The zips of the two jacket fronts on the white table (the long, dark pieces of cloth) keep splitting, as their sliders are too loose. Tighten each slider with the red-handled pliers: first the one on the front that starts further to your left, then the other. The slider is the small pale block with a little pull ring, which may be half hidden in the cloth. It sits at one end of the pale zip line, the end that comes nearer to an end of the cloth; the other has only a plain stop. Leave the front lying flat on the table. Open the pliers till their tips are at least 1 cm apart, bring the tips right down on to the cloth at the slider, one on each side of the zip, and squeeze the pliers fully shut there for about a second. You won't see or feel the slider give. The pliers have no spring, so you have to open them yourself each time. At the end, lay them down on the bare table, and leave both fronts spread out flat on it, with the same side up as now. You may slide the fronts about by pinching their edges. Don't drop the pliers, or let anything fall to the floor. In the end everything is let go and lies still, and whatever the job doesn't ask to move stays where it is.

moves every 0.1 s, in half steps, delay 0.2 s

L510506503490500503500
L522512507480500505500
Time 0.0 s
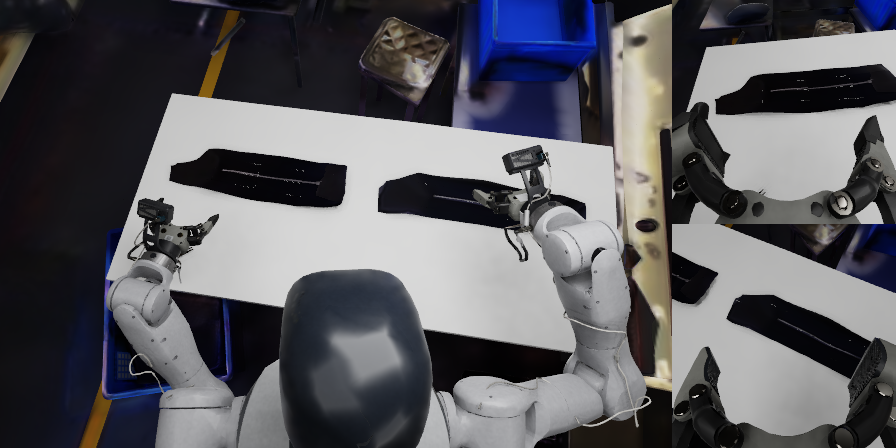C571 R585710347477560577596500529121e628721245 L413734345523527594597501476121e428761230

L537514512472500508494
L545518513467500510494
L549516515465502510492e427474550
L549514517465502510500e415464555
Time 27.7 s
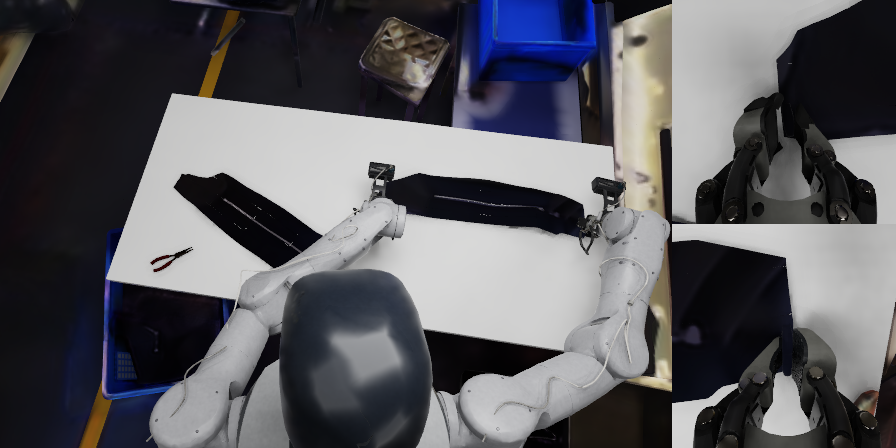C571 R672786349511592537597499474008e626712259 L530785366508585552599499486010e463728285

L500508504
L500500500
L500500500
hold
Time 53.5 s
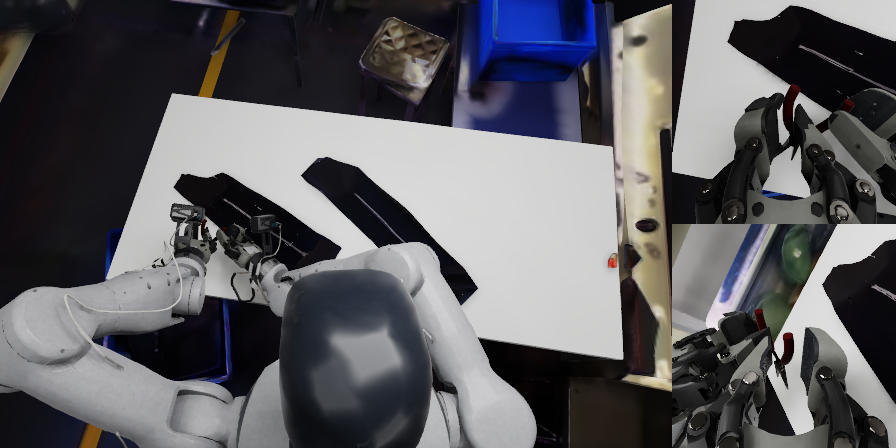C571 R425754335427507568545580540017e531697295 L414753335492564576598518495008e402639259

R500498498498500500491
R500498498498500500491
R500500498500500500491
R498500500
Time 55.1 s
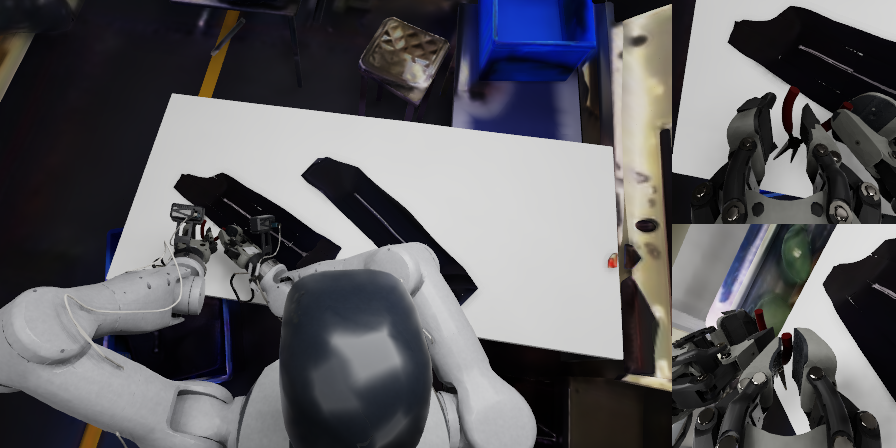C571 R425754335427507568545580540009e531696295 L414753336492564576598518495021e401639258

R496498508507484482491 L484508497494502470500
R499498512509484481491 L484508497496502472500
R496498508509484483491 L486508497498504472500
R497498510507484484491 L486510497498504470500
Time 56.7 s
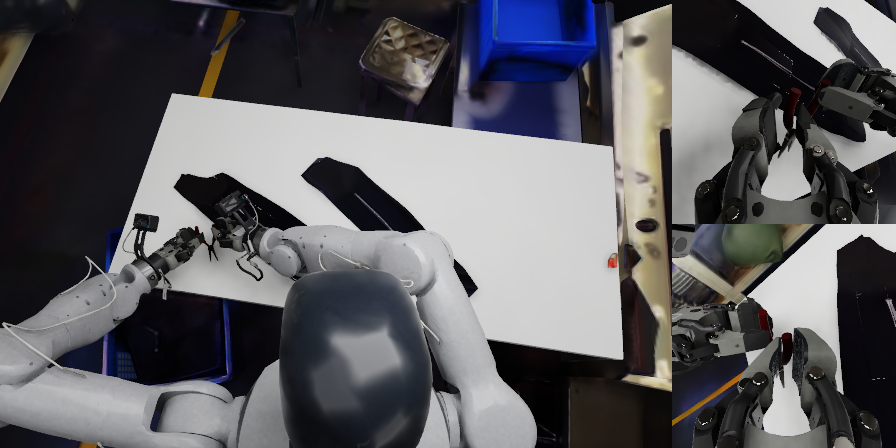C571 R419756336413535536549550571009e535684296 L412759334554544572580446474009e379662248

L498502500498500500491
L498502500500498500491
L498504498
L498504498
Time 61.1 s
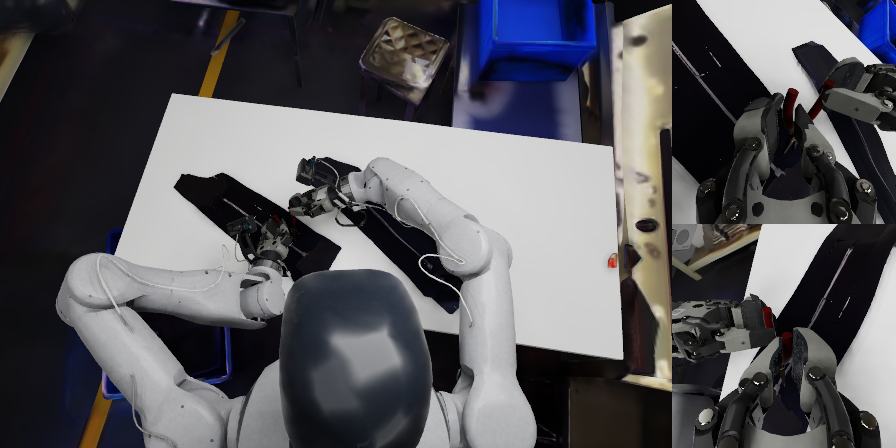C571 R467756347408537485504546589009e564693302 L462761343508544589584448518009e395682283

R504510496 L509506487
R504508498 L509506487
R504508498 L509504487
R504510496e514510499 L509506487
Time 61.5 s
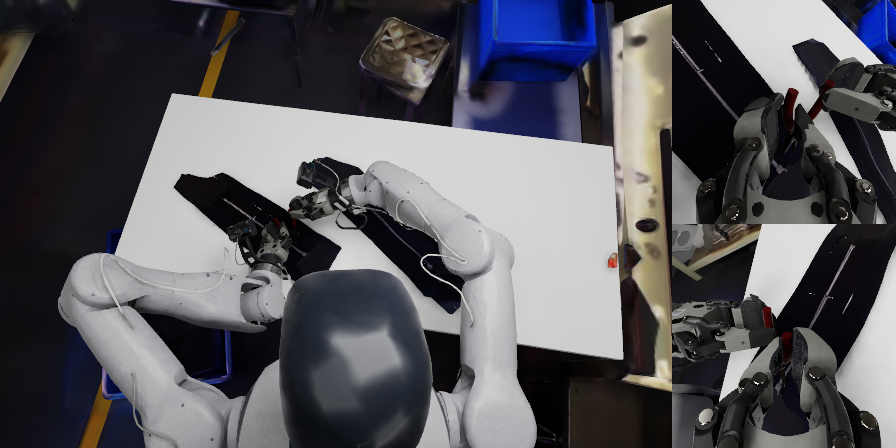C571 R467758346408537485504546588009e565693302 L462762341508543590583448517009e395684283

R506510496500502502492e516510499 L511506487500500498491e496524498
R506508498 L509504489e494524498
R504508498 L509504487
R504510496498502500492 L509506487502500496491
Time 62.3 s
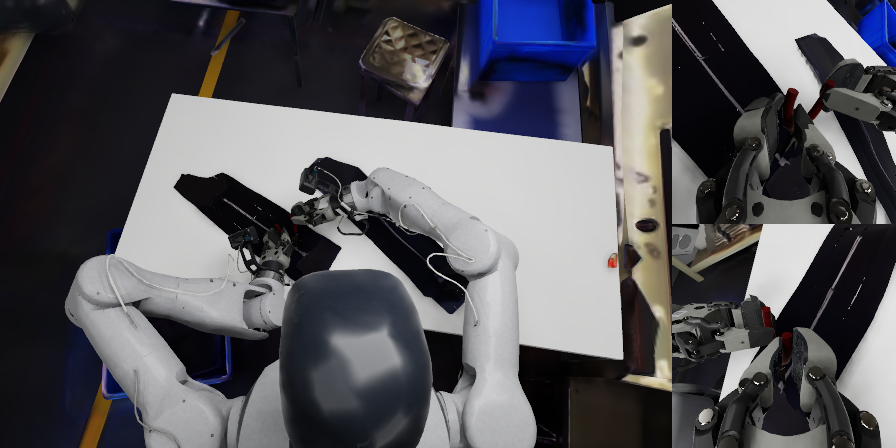C571 R468760343408536484503547588009e568694302 L463764338507542590583447518009e395689283

R504510496500504500492 L509506485e492524492
R504508498 L507504490
R504508500 L508506492
R504510502 L508506492
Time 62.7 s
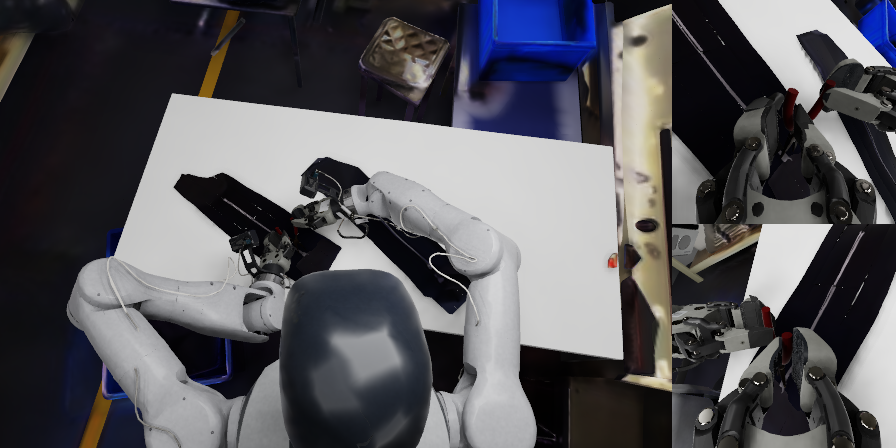C571 R469762342408535485504547588009e569694302 L463766337508542590583447518009e394692282

R502512502 L508508492
R502514502 L508510494e496522494
R502514504 L508510496e494524492
R502510506 L506506498
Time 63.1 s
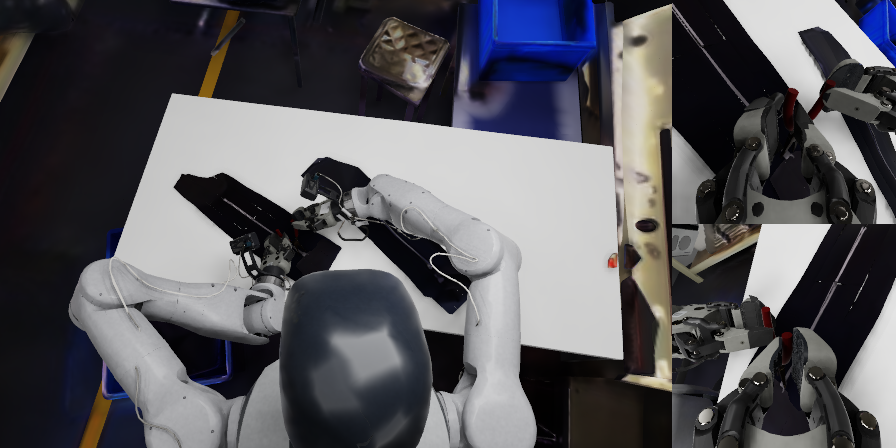C571 R469764341408535485504547588009e569695302 L463768336508542590583447518009e394693282

R502508506 L506504498
R502508506 L506504498
R502508506 L506504496
R502506504 L506504496e498512496
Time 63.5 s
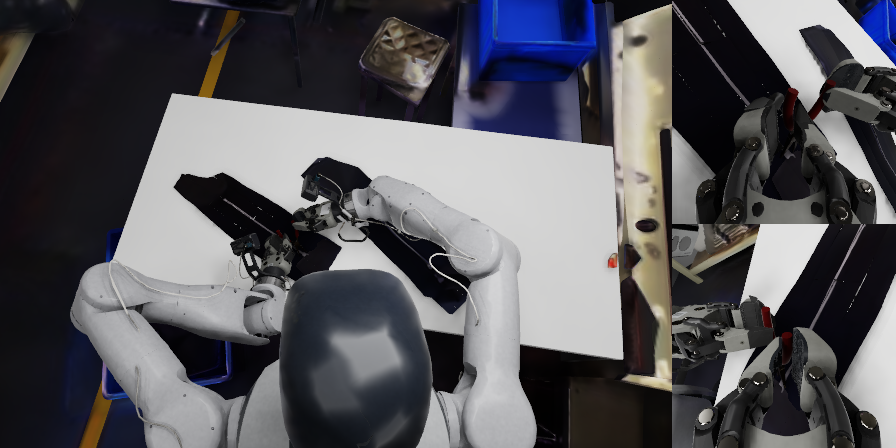C571 R469764341407535486504548588009e569696302 L463769336508542590583447518009e393696281

R502506504 L506502496e496512496
R500500500500500500492 L500500500500500500491
hold
hold
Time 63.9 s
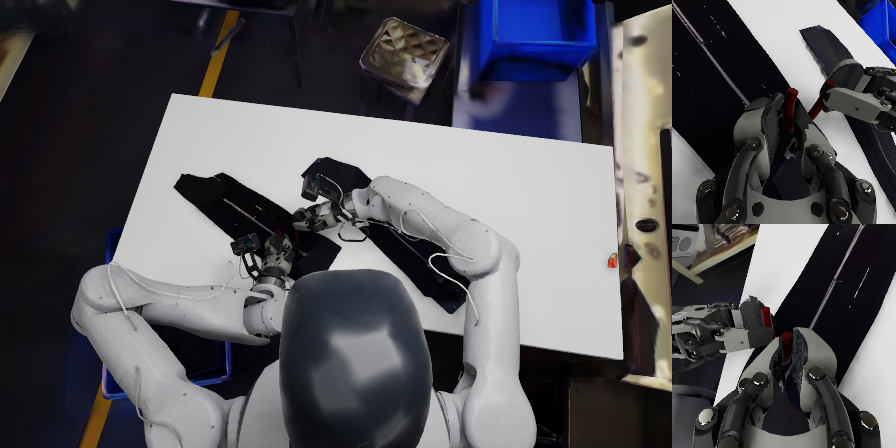C571 R469765341407535486504548588009e569696302 L463769336508542591583447517009e393697281

hold
R498500502504498496492 L506496502496502500491
R498500504506496492492 L510492503492506502491
R498500504506496492492 L510492501494504502491
R496498502508494492492 L508492502494508504491
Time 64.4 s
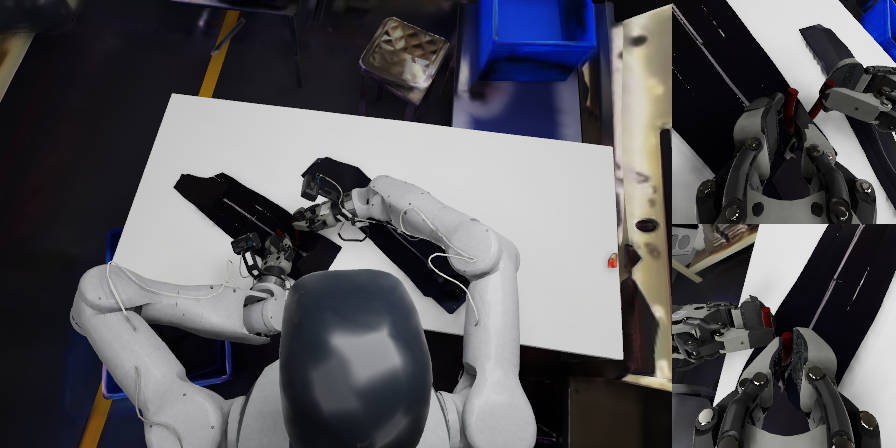C571 R469764341408537485504546589009e568695302 L464768337509544589584448517009e392696281

R494498500509490487492 L510492503490512509491e492482492
R494498500507492490492 L508492504494508506491e494490494
R494498500508494492492 L508494504494506506491
R494500498509492489492 L510496503492510508491
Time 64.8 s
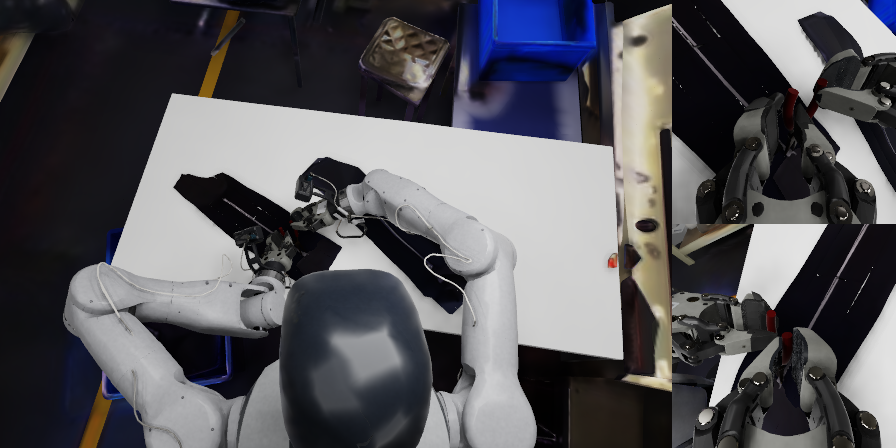C571 R468764341412543482502542591009e566693302 L464768337511549587587454516009e391692280

R492500498508494492492 L510494505494508506491
R492500498504498496492 L508494506
R494500498 L508496504
R496500498 L508496502
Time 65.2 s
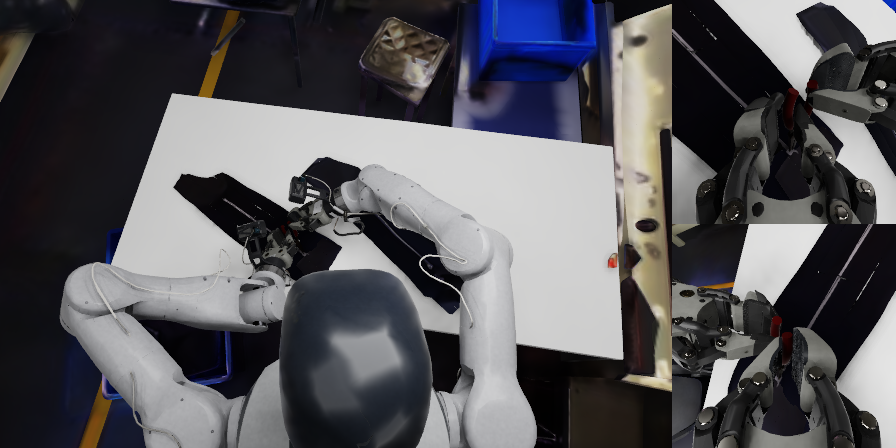C571 R467764340415548481501538592009e564691302 L465768338511553584590459514009e392690280

R496500498 L508496500
R496500496 L508496500
R496500496 L508496500
L508496500
L508496500
L508496500
L508496500
L508496500
L508496500
L508496500
L508496500
L508496500
R504494502496504506492 L504490496506496492491
R510486507491508513492 L497482490511492485491
R524472507489512515492 L511468489511490483491
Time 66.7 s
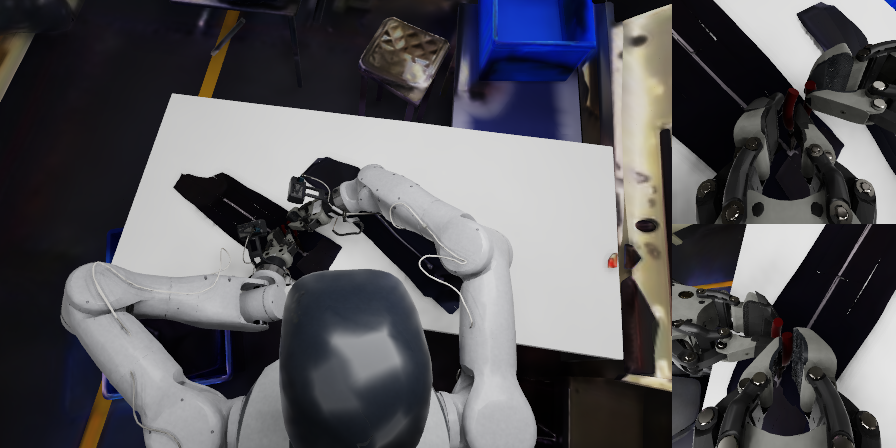C571 R467764340415548481501538593009e564690302 L465767338511552584590458514009e392690280

R537460508489512513492 L523456491509490485491
R551454511492510508492 L544448495507494490491
R559452511496508504492 L554446499506498492491e519516517
R567466516498508500492 L567460508502504494491e527518522
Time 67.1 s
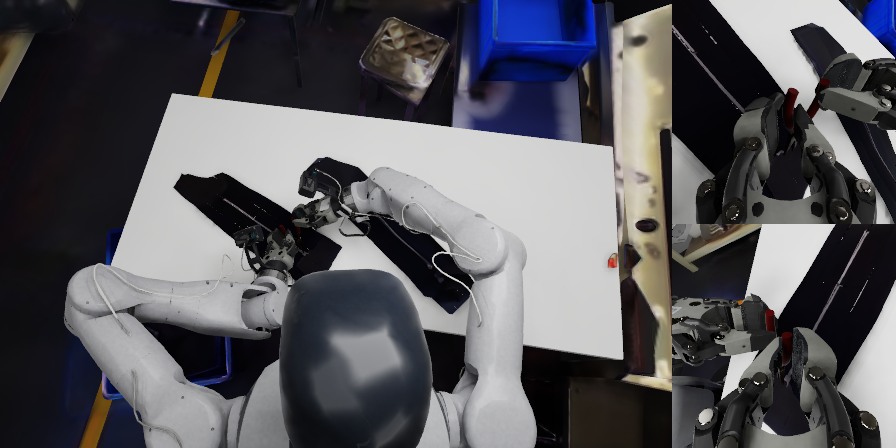C571 R472756341409538484503545589009e572688301 L468760337508545589584449518009e393693281

R573482522498510498492 L573474514500508494491
R578494523496512498492e563502484 L577486517498510496491
R578498525496512498492e563508482 L577490519498512496491
R578498527498512500492 L575492522500512496491
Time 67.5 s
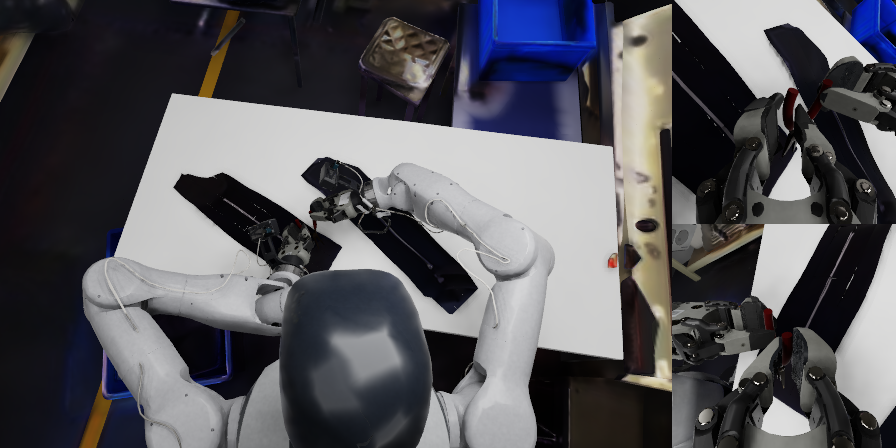C571 R485752343409539488508547588009e582684299 L480756339512546588584448516009e399695286

R576500526498512498492 L575492520500512496491
R578500523498512498492 L577494517498510496491
R577500521496512498492 L577492517498510496491
R579502517496512498492e553510475 L579494513498512496491
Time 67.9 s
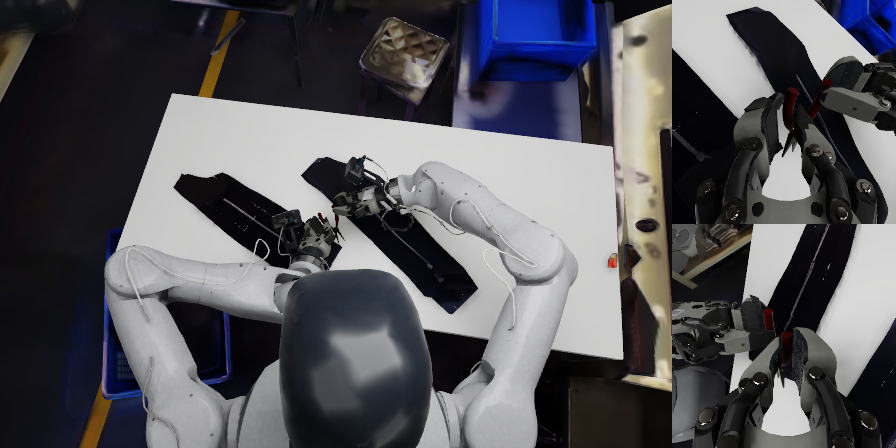C571 R499752348408539493515549586009e592685295 L494756343519547586584447511009e408696291

R577504515498512498492e554514473 L577496509498512496491
R579504511498512500492 L576498505498510498491
R579506507498512498492 L578500501498510498491
R580510503496510496492 L580502497498510496491
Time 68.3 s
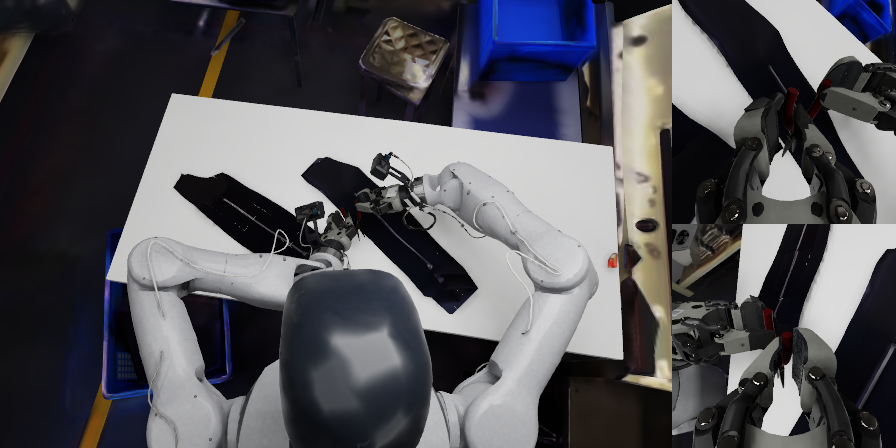C571 R513752350408540499521551584009e601686291 L508756346525549583584446506009e417696296

R580510499496510498492 L578504495498510496491
R578512497498510498492e550518461 L578506491500510496491
R578514493498510498492e552522459 L577506487498510496491
R578514491498512500492 L575508485498508496491
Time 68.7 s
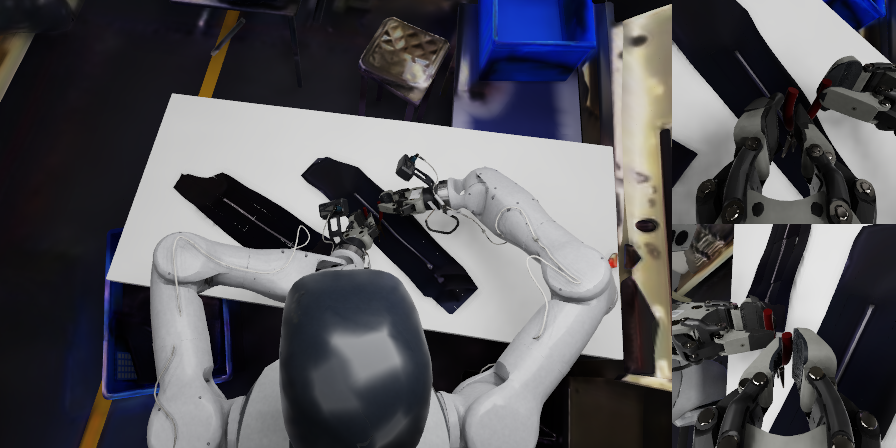C571 R528754349409541503526552581009e609687285 L522758346531550581584445502009e428698298

R580514491498510498492 L577508485498508496491
R579516489496510498492 L577508485498510496491
R574514492498510498492 L573506486498510496491
R550510495498508498492 L549502489498506498491
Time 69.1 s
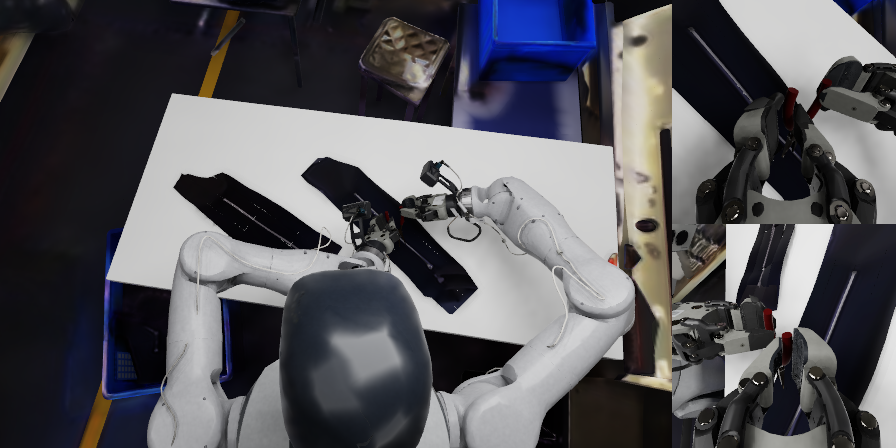C571 R540756347409542507531553579009e616689279 L534760344535551578583444499009e437700299

R542508495498506498492 L541502489498504498491
R542508495 L542500491500504496491
R542508497498506500492 L540500492500506496491
R534508500498508500492 L534500492
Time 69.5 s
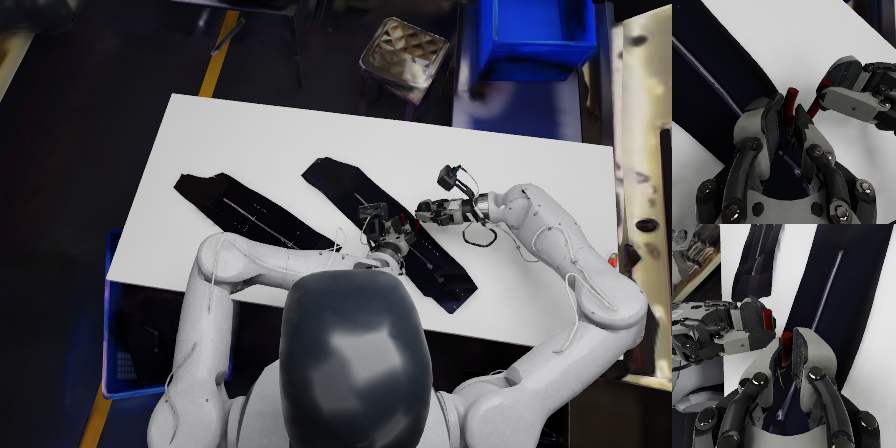C571 R550758345410543510534554577009e620691273 L545762342539552576583444496009e445701299

R526506498 L526500492
R522506499 L522500493
R520506499 L520498493500504498491
R520506499 L520498495
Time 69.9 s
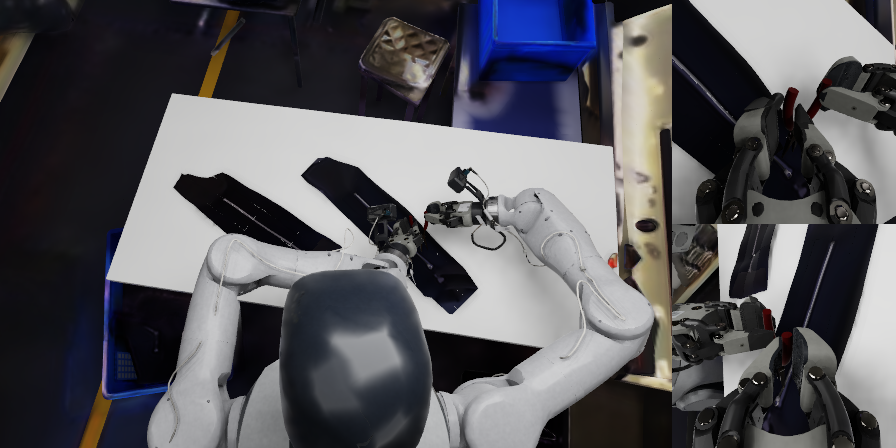C571 R555759345410543512536555576009e623694270 L549763342540552575582443495009e449702299

R518504499 L518498495
R518504499500504498492e506500492 L518498495
R518506499e504498492 L518498493500502498491
R516506499 L516498493e512492499
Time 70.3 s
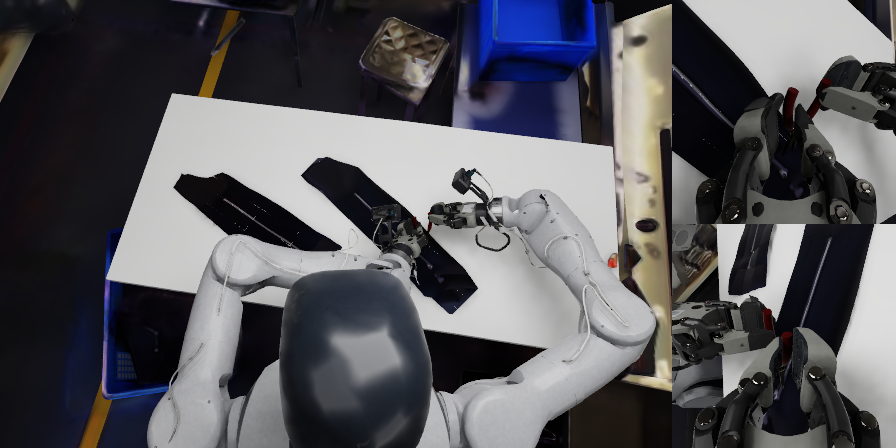C571 R557759345411543513537555575009e624696268 L551763341541552575582443494009e451702299

R510504499 L512498495
R508502502 L508496496
R506502502 L506496496
R506502502 L506496496
